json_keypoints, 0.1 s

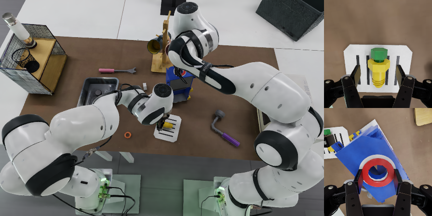R 513 -55 280, 0 -3 -100, 96 -28 1, 53. L 323 22 65, -1 1 -100, 98 -17 -1, 66. Camera -40 12 1045, 41 1 -91, 6 -100 1
{"right": {"points": [512.8, -51.2, 400.1, 477.8, -45.1, 279.8, 548.0, -65.2, 280.6]}, "left": {"points": [323.5, 20.9, 184.9, 365.0, 14.6, 64.6, 280.8, 29.5, 65.2]}}

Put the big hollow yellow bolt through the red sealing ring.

{"right": {"points": [512.6, -51.0, 400.3, 496.3, -49.8, 280.3, 528.3, -59.0, 280.5]}, "left": {"points": [324.3, 20.9, 177.7, 366.0, 14.3, 57.5, 281.6, 29.4, 57.9]}}
